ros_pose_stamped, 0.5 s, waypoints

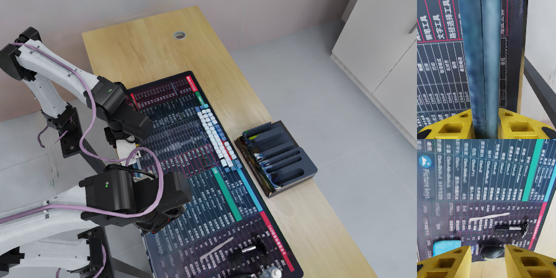R 249 -266 231, 29 5 -96, 94 15 30, 26. L 200 29 123, -1 3 -100, -100 4 1, 15. Camera 258 -460 884, 21 46 -86, 92 -40 1
right_pose: {position: {x: 0.2487, y: -0.2657, z: 0.2313}, orientation: {x: 0.643, y: 0.751, z: 0.115, w: 0.096}}
right_gripper: {position: 0.0265}
left_pose: {position: {x: 0.1997, y: 0.0292, z: 0.1226}, orientation: {x: -0.692, y: 0.722, z: 0.015, w: 0.006}}
left_gripper: {position: 0.0147}

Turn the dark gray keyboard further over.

right_pose: {position: {x: 0.2486, y: -0.2662, z: 0.2312}, orientation: {x: 0.643, y: 0.751, z: 0.114, w: 0.097}}
right_gripper: {position: 0.0271}
left_pose: {position: {x: 0.2099, y: 0.0224, z: 0.1196}, orientation: {x: -0.690, y: 0.720, z: 0.040, w: -0.064}}
left_gripper: {position: 0.0268}
